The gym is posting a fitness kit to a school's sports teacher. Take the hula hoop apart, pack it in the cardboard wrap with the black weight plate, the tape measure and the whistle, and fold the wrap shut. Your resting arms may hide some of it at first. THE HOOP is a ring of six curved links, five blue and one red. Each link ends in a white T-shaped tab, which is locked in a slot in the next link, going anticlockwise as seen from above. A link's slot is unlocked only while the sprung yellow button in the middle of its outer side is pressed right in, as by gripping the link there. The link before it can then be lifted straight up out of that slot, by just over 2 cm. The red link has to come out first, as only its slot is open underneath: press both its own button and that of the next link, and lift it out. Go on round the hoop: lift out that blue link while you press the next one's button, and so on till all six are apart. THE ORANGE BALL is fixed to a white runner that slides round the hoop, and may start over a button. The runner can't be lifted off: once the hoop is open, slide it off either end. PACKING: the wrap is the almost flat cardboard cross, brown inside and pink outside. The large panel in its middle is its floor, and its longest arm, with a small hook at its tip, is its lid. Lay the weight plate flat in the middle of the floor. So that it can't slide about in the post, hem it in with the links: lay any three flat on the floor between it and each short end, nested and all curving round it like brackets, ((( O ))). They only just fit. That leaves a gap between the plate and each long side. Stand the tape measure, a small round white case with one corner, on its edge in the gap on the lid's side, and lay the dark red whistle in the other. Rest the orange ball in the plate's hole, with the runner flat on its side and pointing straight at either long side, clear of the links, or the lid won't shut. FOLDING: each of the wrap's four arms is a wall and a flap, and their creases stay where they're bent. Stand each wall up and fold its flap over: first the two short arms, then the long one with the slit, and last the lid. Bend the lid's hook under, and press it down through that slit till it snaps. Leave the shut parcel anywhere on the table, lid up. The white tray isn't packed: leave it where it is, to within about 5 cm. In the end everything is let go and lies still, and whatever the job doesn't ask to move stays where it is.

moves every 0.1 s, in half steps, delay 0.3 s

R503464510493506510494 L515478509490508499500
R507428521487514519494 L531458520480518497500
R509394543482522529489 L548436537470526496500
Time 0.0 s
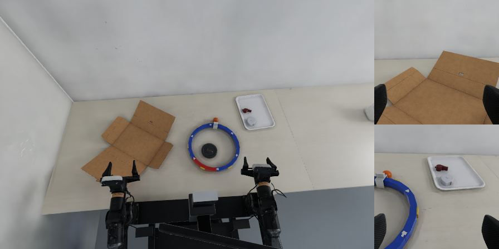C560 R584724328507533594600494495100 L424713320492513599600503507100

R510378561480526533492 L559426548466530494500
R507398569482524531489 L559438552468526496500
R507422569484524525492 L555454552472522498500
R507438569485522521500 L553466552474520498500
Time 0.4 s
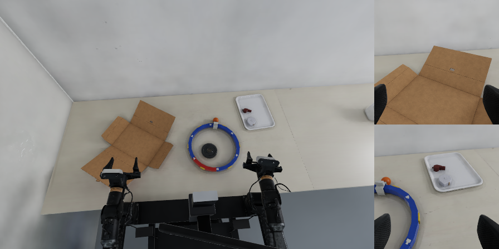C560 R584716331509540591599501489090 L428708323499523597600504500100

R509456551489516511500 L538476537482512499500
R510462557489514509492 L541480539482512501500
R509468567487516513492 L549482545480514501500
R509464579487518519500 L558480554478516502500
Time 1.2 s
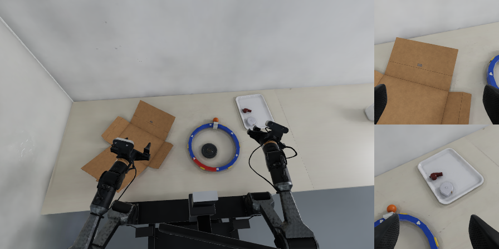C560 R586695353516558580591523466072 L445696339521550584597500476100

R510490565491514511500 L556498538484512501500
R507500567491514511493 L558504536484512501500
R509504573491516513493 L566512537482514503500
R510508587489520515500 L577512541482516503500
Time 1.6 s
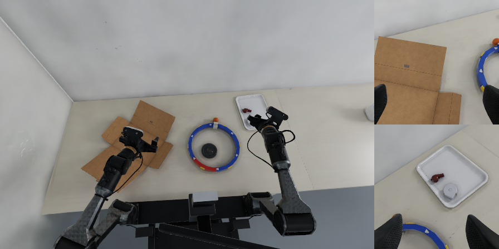C560 R587694365517565574585527456066 L454697347526559576595499468100

R510506565491516511500 L560508530486512503500
R510514563491516511494 L560514528488510503500
R511520569491518511494 L568520529486512503500
R510528581489520513500 L578526531484514505500
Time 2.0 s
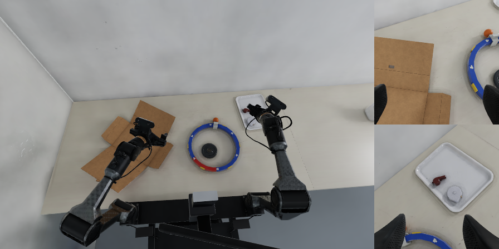C560 R588695376518571568579530447060 L464699353529567568592498462100

R510522561491516509500 L558518524488510503500
R510528557491516509500 L559522520488510505500
R512534563491516511500 L567526519486510505500
R513542573491518511500 L579534521486512505500
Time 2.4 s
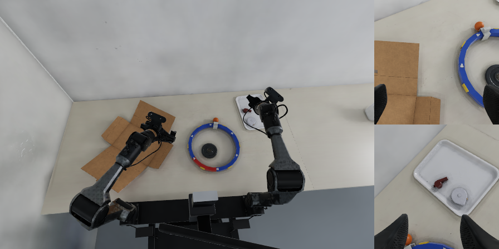C560 R589699387520576562572532439054 L474703358532573560589498455100

R510532555493514510500 L559526514488508503500
R511538551493516510500 L557530510490508505500
R512544553491516509500 L566534509488508505500
R514554561491518509500 L575542511485510507500
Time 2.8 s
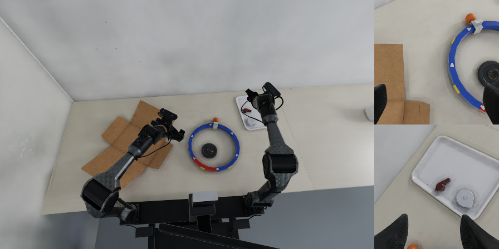C560 R590705397520580556565532431054 L484709361532579552586498450100

R513544545493514508500 L556532508490508505500
R511548541493516508500 L554534504490508505500
R513552545491518509500 L562540500490508505500
R515562551491520509500 L572548499487510507500
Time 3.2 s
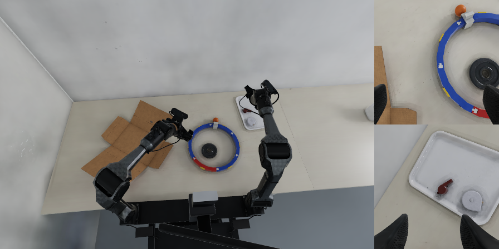C560 R591712405520583551559532426054 L493714363532583546584497446100

R512550537493514508500 L554536498492508505500
R512554531493514508500 L553538494492508505500
R514560533491516507500 L557544494491508507500
R515570537491518507500 L567552491489510507500
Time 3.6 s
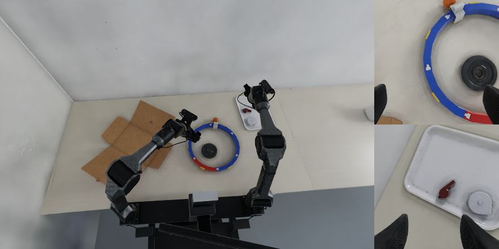C560 R592721412521586546551530419054 L502721364531587539581497442100

R512556527492514505500 L551540491491506507500
R511558521494514506500 L547542487491506507500
R513562521493516508500 L551546485491508507500
R514570525493518508500 L559556482489510507500
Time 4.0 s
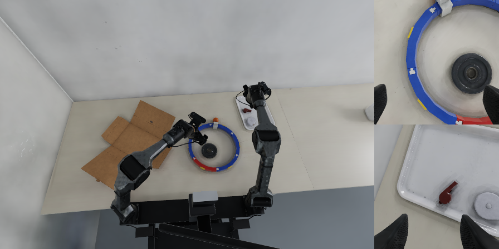C560 R594733418521590539542528414054 L512731363529590532578498437100

R513556517494514506500 L545544485491506507500
R509546511494512504500 L541544481493506508500
R507534509496510504500 L541540481494506506500
R507530509496508504500 L541540481494506506500
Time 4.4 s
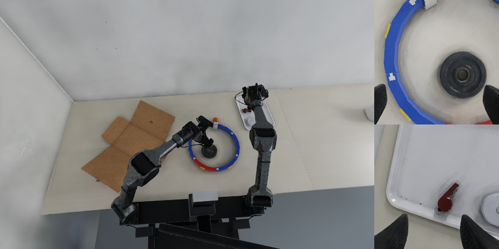C560 R595744422520592534534526410054 L519739361526593526575498434100

R508526507498508502500 L535536482494506506500
R508522503498506502500 L527526486496504504500
R508512503 L523520488496502504500
R508504503 L519516487
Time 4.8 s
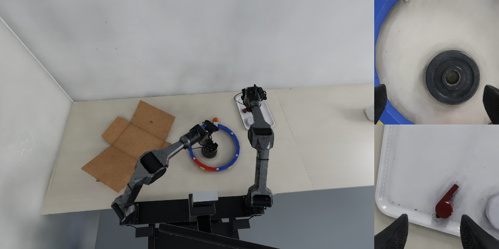C560 R595750423520593531531524408054 L525746358524595522573498431100

R508498505 L517516487498502502500
R506498502 L517514489
R506498502 L517512491498502502500
R506500502 L517510493
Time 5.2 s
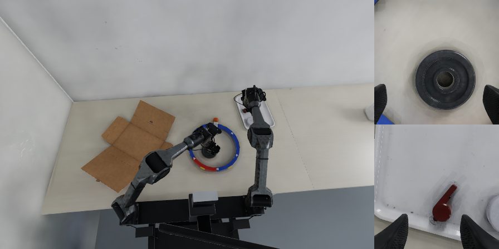C560 R595753423520594529529523407054 L528751356521596519571498430100

R504500502 L517510491498502502500
L513506493
L510502495
L506500494
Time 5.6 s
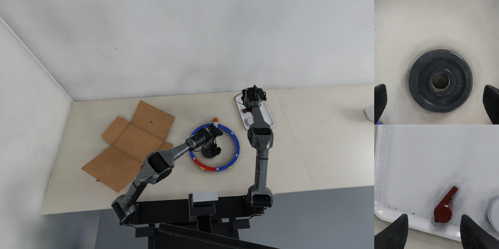C560 R596753424520593530528524407054 L530753355521596518570498429100

L506498496
L506498496
L506498496
L504498496
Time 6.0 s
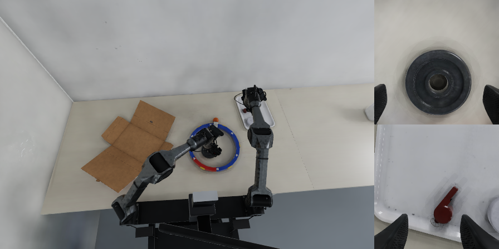C560 R596753424520593529528523407054 L530754355520596518570499428100

L502498496
hold
hold
hold
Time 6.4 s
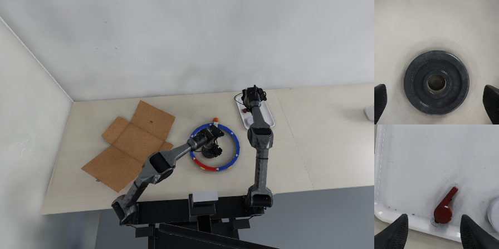C560 R596753424520593529528523407054 L531754354520596518570498428100

hold
R502510500 L502512500
R504522500498500500500 L502526498
R504542500 L502544498
R504556502 L502558500
R502560504 L500568500
R502562504 L500568500
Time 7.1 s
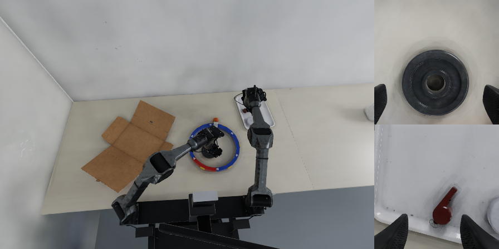C560 R596755423520594529528523407054 L531755354520596517570498429100

R502542504 L500546502
R502522504 L500526502
R502506504 L500510502502500500460
R502504502 L498506502502500500460
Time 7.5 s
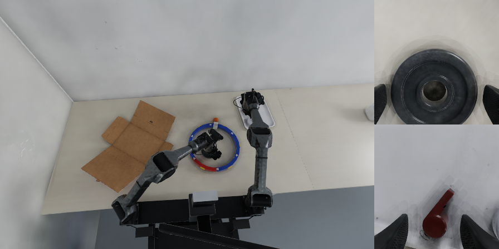C560 R596763423519594528527522406054 L531764354520597517570498429100

R502504502 L498506500502500500468
R502504500 L498506500502502500468
R500504500 L498506500502502500468
R500504498498500498460 L498506500
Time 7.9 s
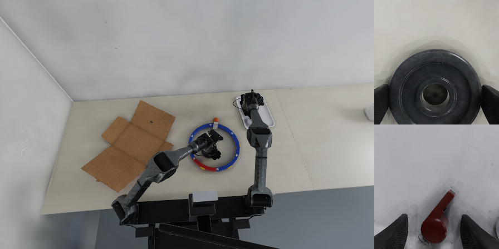C560 R596765423519594528527523406054 L531766354520597517570498429094

R500504498498500500460 L498506500
R498502500500500500468 L498506500
R498500500500500500482 L498504500
R498500500500500500482 L498504500
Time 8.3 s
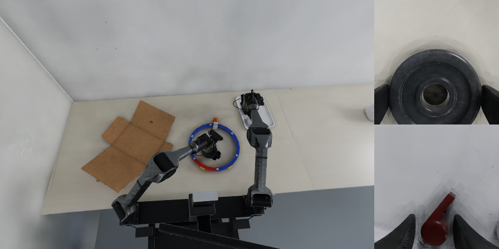C560 R597765424520594529527523407033 L531766354520596518570498429094

R498500500500500500482 L498506500
L498476500
L498448500
L498424500
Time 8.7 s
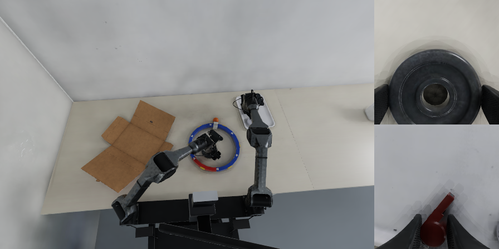C560 R597766423520594529527523406026 L531766354520596518570498429094

L500404500
L506406504
R500482498 L517412511507500490490
R500468498 L523424516509500487490
R500460498 L521434513507500488490
R498456500 L519436513507500488490
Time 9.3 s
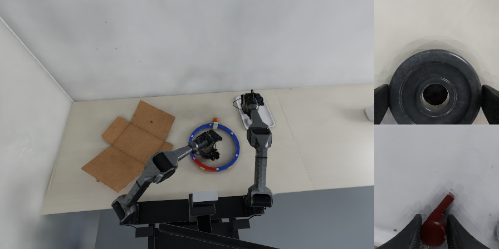C560 R597766423520594529527523406026 L528764352514598513570500429094

R500452504 L519436513507500488490
R500450506 L517446511507500488490
R498452506 L512464507505500492490
R498454504 L506486502
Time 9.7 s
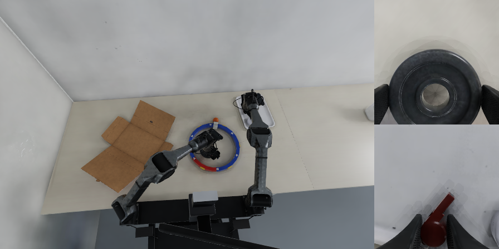C560 R597764422521594527526521406025 L529760352515598515570500429094

R498454504
R498456504 L500504498
R498458504 L500504498
R498464506
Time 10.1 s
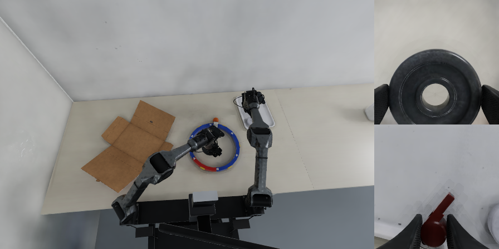C560 R597760423521594527526521406025 L531754354519596518570499428094

R498470506
R498472506
R498476504
R498476504
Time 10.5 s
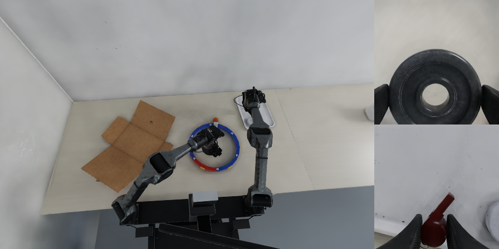C560 R597758423521594527526521406025 L531754354519596518570499428094

R498480504
R500484502
R500492500
hold
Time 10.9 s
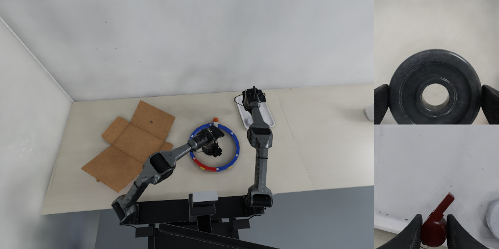C560 R597757423521594527527521406025 L531754354519596518570499428094

hold
R502504498
R502504498
R502504498
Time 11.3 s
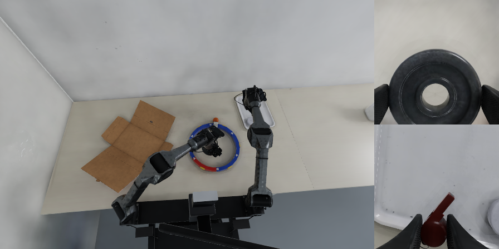C560 R597754423520594529527523406025 L531754354519597518570499428094

R502504498
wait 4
R470500504500490500490 L475496518500494502490
R439498506500480500490 L452494535498486502490
R419498506500474500490 L435490548498482502490
R403494507502470500490 L418486555498478502490
R399490507504468500490 L412482556500478502490
R401490507504468500490 L412480550500478502490
R425492507504474500490 L435484538500482502490
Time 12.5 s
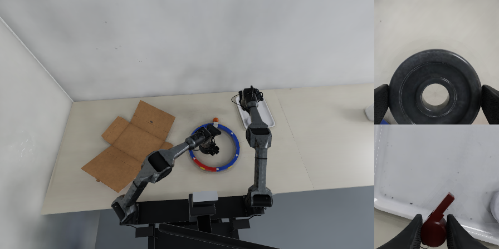C560 R590755423518594528535521409025 L525755357517597517573499432094

R428492503504476500490 L436484534500482502490
R424494499502474500490 L425484535500480502490
R412492496502470500490 L413484534500478502490
R424492497504476502490 L428486529500482502490
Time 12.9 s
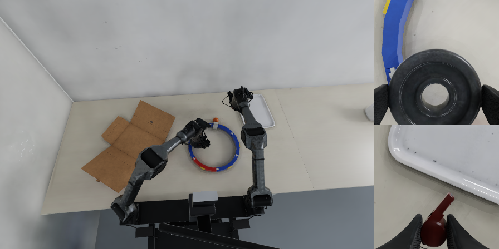C560 R575755423513594531550521416025 L513753365514597518580499441094

R422494495504474502490 L424486529500480502490
R416494490504472502490 L420486527502478500490
R413496488504470500490 L412486526502478500490
R428494491504476500490 L430486523502482500490
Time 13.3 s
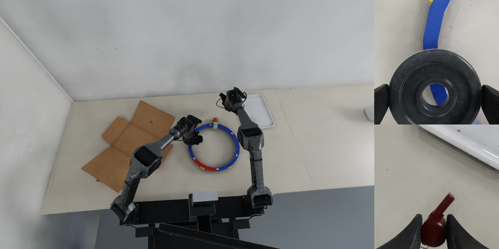C560 R563754421508595532561521424025 L502752368511598518586499449094

R425494489504476500490 L426488523502480500490
R417496482502474500490 L419490518504480500490
R411496478502470500490 L409492514502478500490
R429496483502476502490 L427492513502482500490
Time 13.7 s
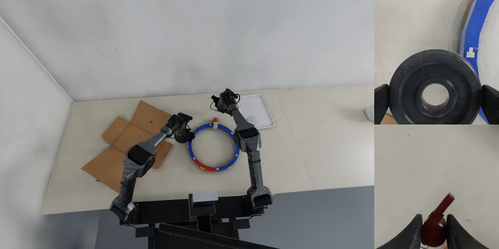C560 R552755419503595532571521433025 L490751371509598518591499458094

R427496481504476502490 L423494511502480500490
R421496477504474502490 L417498506504478500490
R416498472504470500490 L410500502504476500490
R433496479502476500490 L426500503502482502490
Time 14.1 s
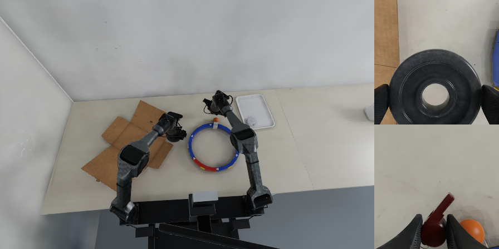C560 R541755415499595532579520443025 L480750372507598518594499466094

R430496473502476502490 L424502503502480502490
R424496467502474502490 L418504500504480502490
R418496462504470502490 L408506498504476500490
R434496471504476502490 L422504499504480502490
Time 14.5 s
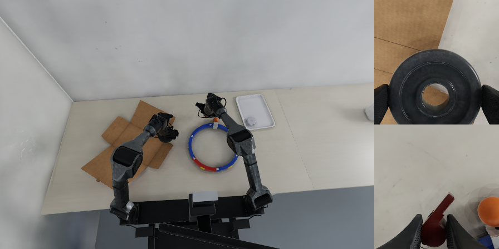C560 R530755411495595531587520455025 L468751371505598519597499477094

R430496469504476502490 L422504499504480502490
R424494463504474502490 L416504496504478500490
R421494456504470502490 L408506494506476500490
R436494468504476502490 L424506495504480500490
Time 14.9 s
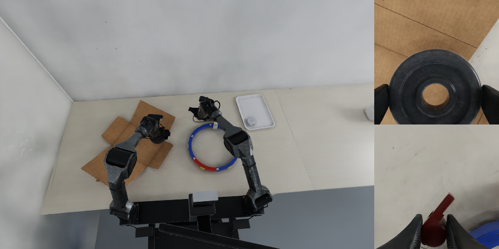C560 R518756404490595529593520469025 L455752370503598520599499489094

R434494463504476504490 L426506495506480500490
R431494457504474504490 L420504495506478500490
R425492451504470502490 L412506492508474501490
R438492462504476502490 L426504493506478500490
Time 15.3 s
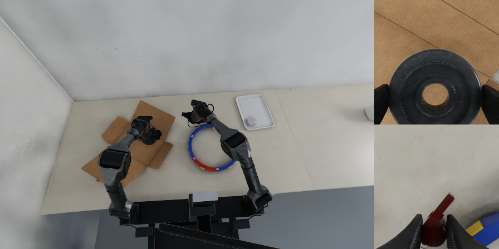C560 R508756397485595528596520482025 L443753369501598521600499500094

R437492456506476504490 L440510494506482500490
R435494451506474504490 L448516494504486502490
R431494447506470504490 L450520495506486502490
R437506454504474504490 L462536495504490502490
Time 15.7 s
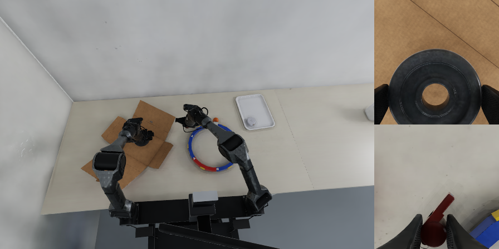C560 R499755390481595525598520497025 L432755367499597524599498513094

R445520458504478504490 L474552496502494502490
R464540475504486504490 L486556499
R479554491504494502490 L490554497
R488556499 L490536497
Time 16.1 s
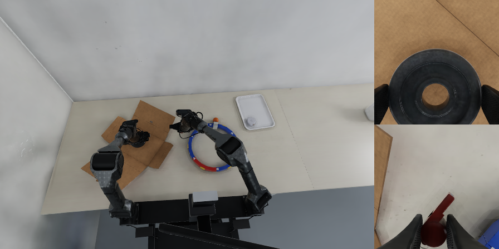C560 R490756381477594523597521511025 L426758367497596526598498518094

R492554499 L490520497
R492538499 L490510497
R492522499 L490508497
R492512499500500502516 L490508495
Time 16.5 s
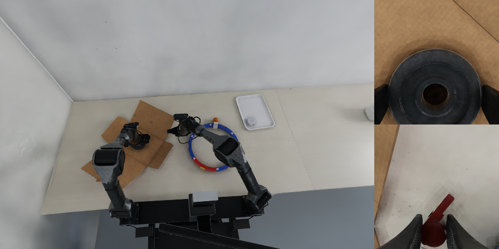C560 R487762379474594524596522515025 L426765367497596526598498519094

R492510499500500502516 L492508495
R492510499500498500511 L494506496
R492510499 L498504498
R492508499 L498504498
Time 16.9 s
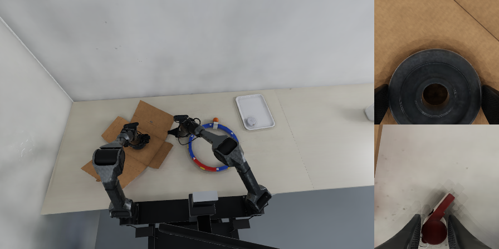C560 R487765379475594524596522515034 L425765367496596526598499519094

R494502502 L498502498
R496498502 L498502498500500500514
R496498502 L498502496500500500507
L500502496498500500506
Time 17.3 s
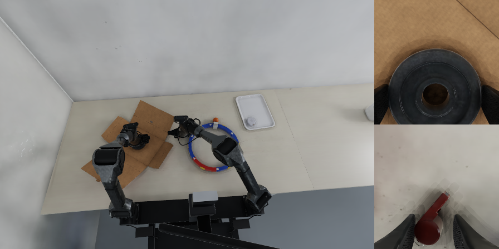C560 R487766379475594523596522515039 L425765367496596527598499519094

L500504494
L503504492
L503504492
R502486500 L503504492
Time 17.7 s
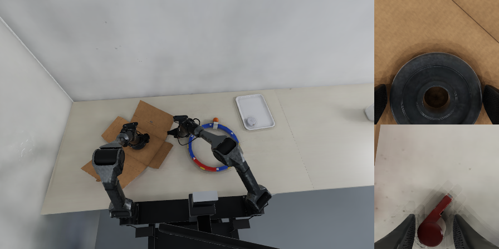C560 R487766379474594523596522516039 L425765368496596528598498519099

R502470498 L502504494
R502450498 L502486496
R504432496 L500470498
R502420498 L500444500
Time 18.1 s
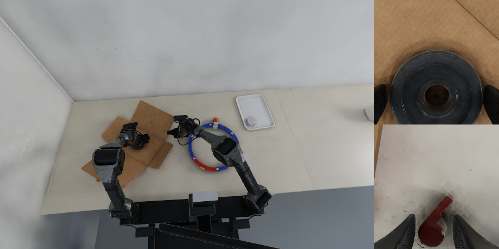C560 R486766380474594524596522516039 L425765367496596527598499519099

R504418498 L502424504
R504442496 L504432506
R506466496 L504452506
R506482496 L504468504
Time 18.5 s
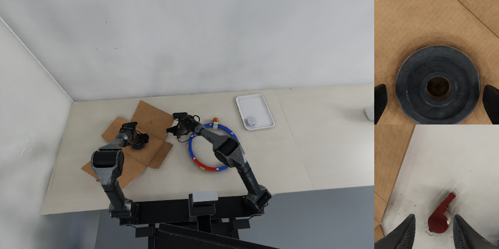C560 R486759379474594523596522516039 L424762366495597525598500519099

R506488496 L502476504
R506488498 L502476504
R506488498 L504474506
R504488498 L504476506
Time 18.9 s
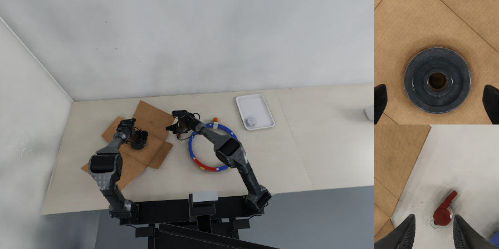C560 R486753379474594523596523516039 L424753366495597525598500519099

R502492498 L504482506
R502496500 L504488506
L504492506
L504492506
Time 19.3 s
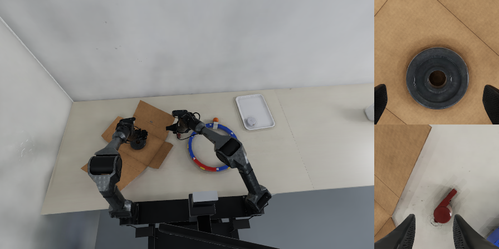C560 R486752379474594523596523516039 L424751366495597525598500519099

L502492506
L502496504
hold
hold
